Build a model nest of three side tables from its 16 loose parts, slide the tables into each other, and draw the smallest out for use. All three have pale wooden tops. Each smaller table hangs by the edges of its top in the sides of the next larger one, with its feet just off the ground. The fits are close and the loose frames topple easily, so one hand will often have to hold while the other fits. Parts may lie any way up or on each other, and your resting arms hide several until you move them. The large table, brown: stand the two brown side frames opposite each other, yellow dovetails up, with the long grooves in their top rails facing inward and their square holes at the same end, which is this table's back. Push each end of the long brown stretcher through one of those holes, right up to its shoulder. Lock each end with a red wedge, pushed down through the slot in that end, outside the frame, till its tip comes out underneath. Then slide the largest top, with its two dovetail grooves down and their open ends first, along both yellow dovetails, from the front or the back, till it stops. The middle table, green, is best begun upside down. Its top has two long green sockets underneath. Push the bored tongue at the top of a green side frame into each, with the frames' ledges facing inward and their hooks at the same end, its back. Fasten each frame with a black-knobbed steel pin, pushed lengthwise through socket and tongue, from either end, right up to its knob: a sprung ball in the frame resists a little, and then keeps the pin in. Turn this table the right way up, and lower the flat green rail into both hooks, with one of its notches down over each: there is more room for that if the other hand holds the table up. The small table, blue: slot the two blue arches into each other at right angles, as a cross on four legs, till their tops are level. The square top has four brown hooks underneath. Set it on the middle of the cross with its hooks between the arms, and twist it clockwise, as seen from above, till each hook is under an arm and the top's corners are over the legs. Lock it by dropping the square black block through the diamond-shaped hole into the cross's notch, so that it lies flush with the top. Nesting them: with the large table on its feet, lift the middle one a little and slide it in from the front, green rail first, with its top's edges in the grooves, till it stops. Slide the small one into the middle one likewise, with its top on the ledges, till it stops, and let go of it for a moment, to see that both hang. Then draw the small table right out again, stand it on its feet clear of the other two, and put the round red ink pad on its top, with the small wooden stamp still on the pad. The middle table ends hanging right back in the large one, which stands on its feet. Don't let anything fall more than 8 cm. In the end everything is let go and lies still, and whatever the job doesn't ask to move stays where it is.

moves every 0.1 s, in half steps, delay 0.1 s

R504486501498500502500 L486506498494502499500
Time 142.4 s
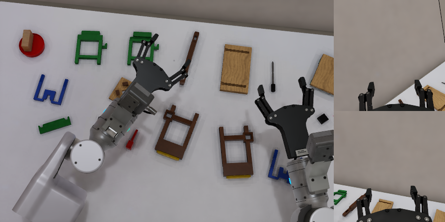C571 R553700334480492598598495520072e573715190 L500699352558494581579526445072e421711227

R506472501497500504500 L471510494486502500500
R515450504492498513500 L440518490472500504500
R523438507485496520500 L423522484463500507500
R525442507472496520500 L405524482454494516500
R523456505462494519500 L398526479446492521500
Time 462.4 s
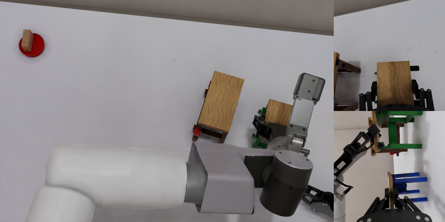C571 R562732290415501552501600500006e616676195 L556727323518577561596500471062e466658277

R472494502
R478498501
R490498501
R494500503
R496500503
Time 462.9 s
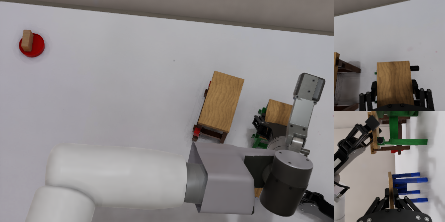C571 R557732290415499552499600501006e616676195 L556727323518577561596500471062e466658277

hold
hold
hold
R500500500500500500514 L500500500500500500514
R502500500500500500512 L500500500500500500512
R502498498500500500508 L500500500500500500510
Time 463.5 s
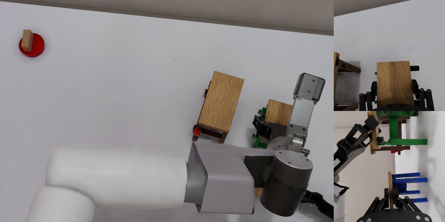C571 R557732290415499552500600501012e616677195 L556727323518577561596500471066e466658277

R502490502
R508490499 L499494496
R514490496 L499490492
R525490491 L498478482
R532490486 L497470476
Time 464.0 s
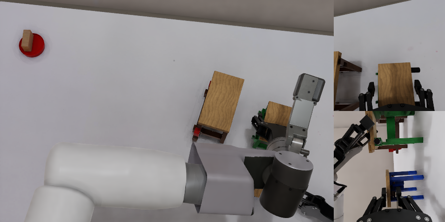C571 R559733288414500552500600500017e616676195 L555726322517577561596501472072e464657277

R539490491 L491460477500508500500
R542488500 L485452478500514500500
R540482527502498502500 L469446492500526498500
R537474552502496502500 L460444501500540498500
R531466583504496503500 L442448520502552500500
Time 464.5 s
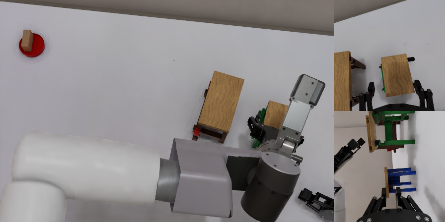C571 R568733288413501550501600499017e616676197 L550716318527577557590500457072e453651279

R530464601504496503500 L437452527502562500500
R522462602504496503500 L426468534502562500500
R514470561 L449486523500534502500
R512472559504500501500 L454494520498530502500
R507482539 L473492510500532500500
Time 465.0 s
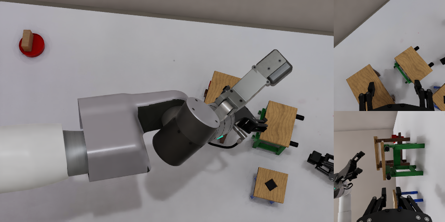C571 R573729306411501546501600499017e610681212 L537707323551576539560500420072e426642275

R492474545 L452496531500530500500
R495484525 L465502513498530500500
R484478534503498504500 L451504529500532502500
R493484525 L466502515500532502500
R483480524 L447510529500536502500
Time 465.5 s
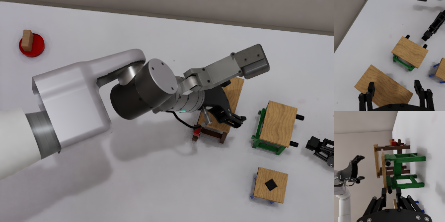C571 R571728313411502545501600499017e607682220 L529707327561576521532500405072e420639272

R492486513 L466510517500530500500e500504502
R480482517 L448520531500534502500e513512508
R482482517 L448530521498556500500
R481482513 L433546539498554502500
R491484509e503490508 L452550531498542502500
